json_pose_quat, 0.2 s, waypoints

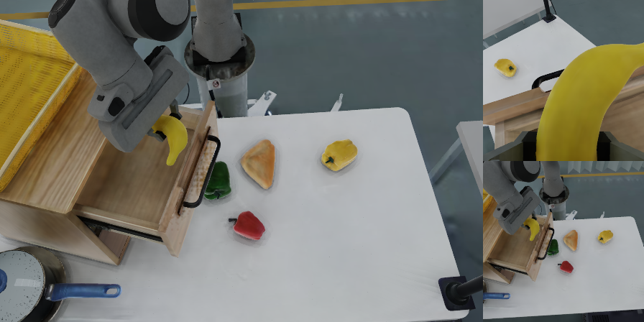R 519 -109 330, 22 41 -89, 79 -61 -8, 39. Camera 981 12 997, -48 2 -88, 9 100 -2
{"arm": {"position": [0.519, -0.109, 0.330], "rotation": [0.141, -0.876, -0.418, -0.194], "gripper": 0.039}}

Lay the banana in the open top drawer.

{"arm": {"position": [0.510, -0.142, 0.294], "rotation": [0.094, -0.859, -0.488, -0.127], "gripper": 0.034}}
